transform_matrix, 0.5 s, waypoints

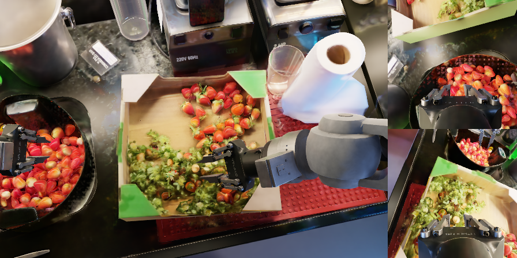R 388 -62 83, 26 61 -75, 94 1 34, 28. L 512 240 75, 25 -25 -93, -90 30 -33, 28. Camera 229 -10 755, 35 -8 -94, -25 -97 -1
right matrix: -0.214 0.940 0.265 0.388 0.796 0.011 0.605 -0.062 0.566 0.340 -0.751 0.083; gripper: 0.028
left matrix: -0.364 -0.896 0.254 0.512 -0.919 0.303 -0.251 0.240 0.148 -0.325 -0.934 0.075; gripper: 0.028

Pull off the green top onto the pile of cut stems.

right matrix: -0.236 0.940 0.248 0.399 0.718 -0.004 0.697 -0.149 0.655 0.342 -0.673 0.137
left matrix: -0.366 -0.893 0.260 0.505 -0.919 0.302 -0.254 0.245 0.148 -0.332 -0.931 0.129; gripper: 0.030
